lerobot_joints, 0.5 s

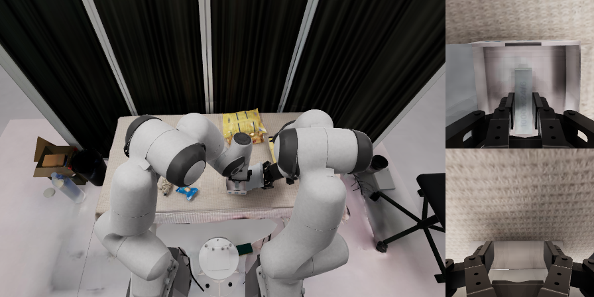R joints 13 18 -17 -145 71 129 -23, 394 -161 41, -3 67 -74, -100 -4 1, 52. L joints -32 22 -6 -135 5 157 92, 395 -68 35, -1 0 -100, -2 100 0, 18. Camera -170 -10 1108, 57 2 -82, 6 -100 2
{"right_j1.pos": 13.5, "right_j2.pos": 18.2, "right_j3.pos": -16.9, "right_j4.pos": -145.2, "right_j5.pos": 70.7, "right_j6.pos": 129.1, "right_j7.pos": -22.7, "right_grip.pos": 61, "left_j1.pos": -32.2, "left_j2.pos": 22.2, "left_j3.pos": -6.0, "left_j4.pos": -135.2, "left_j5.pos": 4.7, "left_j6.pos": 157.0, "left_j7.pos": 91.8, "left_grip.pos": 21}

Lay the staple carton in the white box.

{"right_j1.pos": 13.5, "right_j2.pos": 18.2, "right_j3.pos": -16.9, "right_j4.pos": -145.2, "right_j5.pos": 70.7, "right_j6.pos": 129.1, "right_j7.pos": -22.7, "right_grip.pos": 62, "left_j1.pos": -32.4, "left_j2.pos": 23.4, "left_j3.pos": -5.7, "left_j4.pos": -134.9, "left_j5.pos": 5.3, "left_j6.pos": 157.9, "left_j7.pos": 91.5, "left_grip.pos": 0}
